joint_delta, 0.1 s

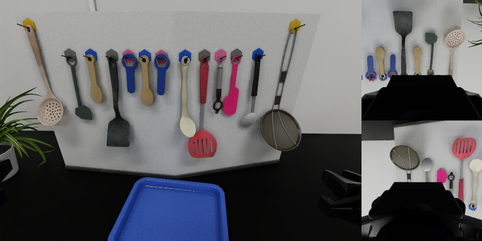R joints -1 34 -36 2 20 -1, 239 -306 312, 98 -6 -20, 7 100 2, 30. L joints -3 37 -41 1 17 -2, 251 285 350, 99 -5 -11, 5 100 0, 38. Camera 1 -12 549, 90 -4 -43, -5 -100 0

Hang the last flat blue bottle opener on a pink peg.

R500500500500500500501 L532476539493525511499
